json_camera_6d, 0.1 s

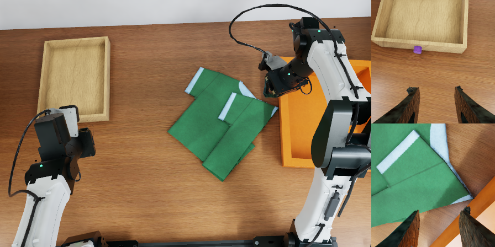R 244 -90 887, -26 33 91, 88 -30 36, 34. L -286 33 834, -12 -27 95, 98 -18 8, 39. Camera 903, -2 -37 -93
{"right": {"position": [0.244, -0.090, 0.887], "rotation": [-0.393, -0.894, 0.215, 0.882, -0.300, 0.364], "gripper": 0.034}, "left": {"position": [-0.286, 0.033, 0.834], "rotation": [-0.150, -0.945, -0.289, 0.981, -0.179, 0.076], "gripper": 0.039}}

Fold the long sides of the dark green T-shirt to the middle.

{"right": {"position": [0.263, -0.095, 0.867], "rotation": [-0.300, -0.941, 0.154, 0.925, -0.248, 0.288], "gripper": 0.035}, "left": {"position": [-0.264, 0.005, 0.837], "rotation": [-0.130, -0.947, -0.294, 0.986, -0.156, 0.065], "gripper": 0.038}}
